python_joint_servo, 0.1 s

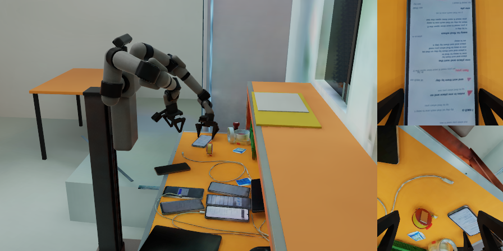R joints -83 41 -92 -130 -51 -33 -56, 239 12 166, 15 10 -98, -58 81 0, 88. L joints -59 50 -91 -57 18 -36 -52, 376 276 18, -15 -48 -86, -96 28 0, 83. Camera 482 -1755 828, -9 93 -34, 100 10 0
right.servo_j([-1.445, 0.724, -1.613, -2.275, -0.890, -0.582, -0.973])
right.gripper.move(0.088)
left.servo_j([-1.028, 0.873, -1.581, -1.000, 0.322, -0.624, -0.910])
left.gripper.move(0.083)

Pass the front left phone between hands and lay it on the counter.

right.gripper.move(0.090)
left.servo_j([-1.026, 0.874, -1.579, -0.998, 0.320, -0.626, -0.911])
left.gripper.move(0.090)
